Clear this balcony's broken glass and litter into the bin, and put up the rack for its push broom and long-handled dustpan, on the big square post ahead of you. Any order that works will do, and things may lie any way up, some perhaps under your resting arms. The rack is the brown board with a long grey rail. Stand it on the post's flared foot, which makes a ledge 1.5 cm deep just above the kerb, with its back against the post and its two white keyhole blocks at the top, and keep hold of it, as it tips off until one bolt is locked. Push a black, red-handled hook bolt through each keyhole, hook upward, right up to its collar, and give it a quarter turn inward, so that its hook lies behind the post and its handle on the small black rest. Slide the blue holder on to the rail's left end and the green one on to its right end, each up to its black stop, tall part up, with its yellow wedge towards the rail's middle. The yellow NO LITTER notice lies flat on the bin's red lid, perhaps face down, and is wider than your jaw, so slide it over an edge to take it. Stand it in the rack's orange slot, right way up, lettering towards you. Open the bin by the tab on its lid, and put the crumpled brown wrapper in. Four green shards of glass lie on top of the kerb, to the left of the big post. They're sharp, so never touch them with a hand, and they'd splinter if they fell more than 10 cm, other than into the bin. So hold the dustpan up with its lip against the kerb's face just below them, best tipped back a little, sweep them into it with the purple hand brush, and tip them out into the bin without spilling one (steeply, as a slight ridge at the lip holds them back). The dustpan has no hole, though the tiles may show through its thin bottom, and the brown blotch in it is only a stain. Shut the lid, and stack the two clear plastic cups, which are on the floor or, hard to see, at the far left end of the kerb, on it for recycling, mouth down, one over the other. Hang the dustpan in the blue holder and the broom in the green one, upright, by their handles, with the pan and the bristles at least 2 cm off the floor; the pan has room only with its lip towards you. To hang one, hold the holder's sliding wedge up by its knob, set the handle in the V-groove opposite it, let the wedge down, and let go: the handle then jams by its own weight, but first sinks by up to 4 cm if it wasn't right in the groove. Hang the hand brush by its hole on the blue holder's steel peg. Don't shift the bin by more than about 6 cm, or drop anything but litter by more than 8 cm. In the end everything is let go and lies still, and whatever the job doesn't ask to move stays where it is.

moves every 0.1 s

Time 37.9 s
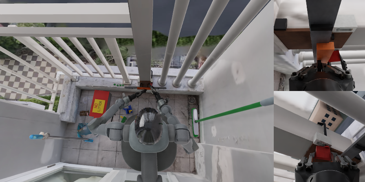C575 R510873364457523587547588500040e588853219 L502886356590500544500400500010e390838260

R506500502501501510490
R507501501501501512490
R506501499500501513490
R505502498500501511490
R505502497500501510490
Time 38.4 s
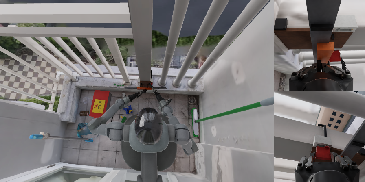C575 R511871364453512588527596501040e586852217 L502886356590500544500400500010e390838260

R504503494500501507490
R504504491500501504490
R503504490500501504490 L499499502
R503504490500500504490 L500499503
R503502495
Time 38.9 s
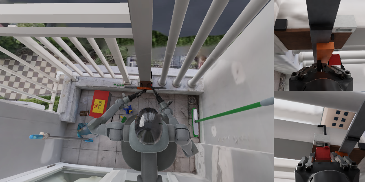C575 R512872361453507588518598502039e586851214 L501886356590500544500400500010e389838260

R503503498499500500514
R502502499499500500508
R502502499500501500506
R501503499
R500504498
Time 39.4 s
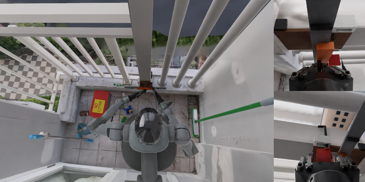C575 R513871361453507588518598502047e587851214 L501886356590500544500400500010e389838260

R500504498
R500504495498493500500
R501503492497486501500
R507502495497485500500
R507504495497485499500
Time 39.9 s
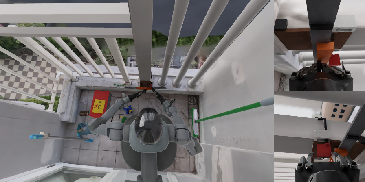C575 R511871358440508579515599501047e594849217 L501886356590500545500400500010e389838260

R505504497498491499460
R506504500500498499460
R502504499500500499462
R501504499499500499462
R501503499499500499462
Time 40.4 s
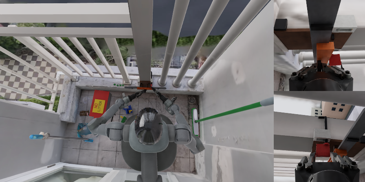C575 R512871357434509574515599501039e598848220 L501886356590500545500400500010e390838260

R501504499
R501504499
R501504499
R501504499
R501504499
R501503499
R501503499
R501503499
R501503499
R501503499
R501502500
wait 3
R501501503501501501490
R502501506502502501490
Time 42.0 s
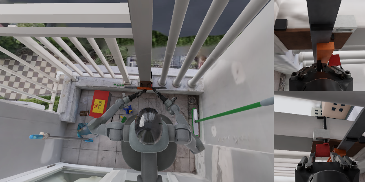C575 R513872358434509575515599502039e598848220 L502886356590500545500400500010e390838260

R502501508502503501490
R503500509
R503500509
R503500508
R502500508
